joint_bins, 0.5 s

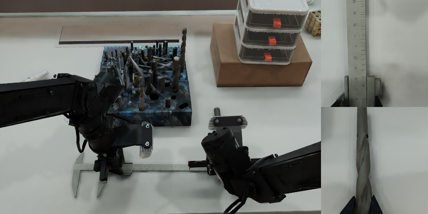R joints 37 97 35 14 30 24, 349 -157 14, 76 -7 -65, -5 -100 4, 16. L joints -28 115 79 -46 15 64, 325 78 14, -3 -30 -95, -100 5 1, 29. Camera -124 13 718, 66 -4 -75, -5 -100 1

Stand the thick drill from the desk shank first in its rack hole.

128 128 129 127 129 129 0 128 128 128 128 128 128 53
